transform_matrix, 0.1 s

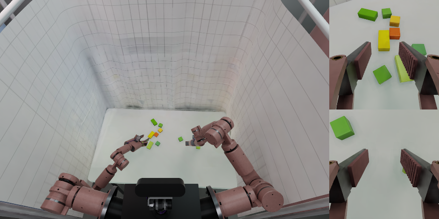R 431 -208 41, 37 5 -93, 4 -100 -4, 47. L 461 134 77, 62 -44 -65, -57 -82 0, 42. Camera -132 -23 1340, 55 1 -83, 0 -100 -1
right matrix: 0.929 0.037 0.369 0.431 0.020 -0.999 0.049 -0.208 0.371 -0.038 -0.928 0.041; gripper: 0.047
left matrix: 0.532 -0.572 0.624 0.461 -0.370 -0.820 -0.436 0.134 0.761 0.001 -0.648 0.077; gripper: 0.042

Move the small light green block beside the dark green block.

right matrix: 0.933 -0.148 0.327 0.410 -0.139 -0.989 -0.048 -0.257 0.330 0.000 -0.944 0.041; gripper: 0.048
left matrix: 0.532 -0.572 0.624 0.461 -0.370 -0.820 -0.437 0.134 0.762 0.002 -0.648 0.077; gripper: 0.043
